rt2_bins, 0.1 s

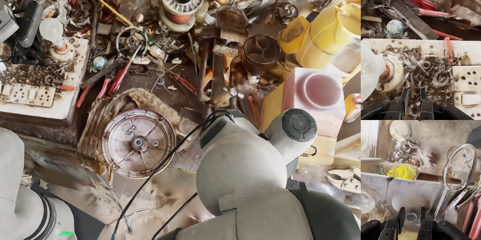R 408 -108 19, 6 5 -100, -38 93 2, 28. L 376 577 82, 9 -28 -95, -93 -36 1, 22. Camera 46 -60 1013, 35 19 -92, 48 -88 0

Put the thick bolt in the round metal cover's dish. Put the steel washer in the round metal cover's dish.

0 128 128 127 128 128 128 175 128 128 127 128 128 128 192
